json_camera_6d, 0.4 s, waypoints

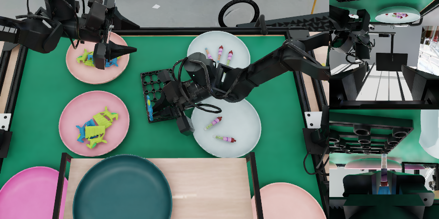R -32 12 760, -87 43 25, 33 87 -37, 10. L -80 -185 708, 98 14 14, 7 -91 40, 67. Camera 749, 0 -39 -92
{"right": {"position": [-0.032, 0.012, 0.760], "rotation": [0.376, 0.240, 0.895, 0.327, 0.869, -0.371], "gripper": 0.010}, "left": {"position": [-0.080, -0.185, 0.708], "rotation": [-0.181, 0.387, 0.904, 0.069, -0.912, 0.404], "gripper": 0.067}}

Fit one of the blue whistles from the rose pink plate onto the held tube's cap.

{"right": {"position": [-0.034, 0.016, 0.764], "rotation": [0.376, 0.236, 0.896, 0.328, 0.870, -0.367], "gripper": 0.000}, "left": {"position": [-0.080, -0.185, 0.708], "rotation": [-0.182, 0.388, 0.903, 0.068, -0.912, 0.405], "gripper": 0.068}}
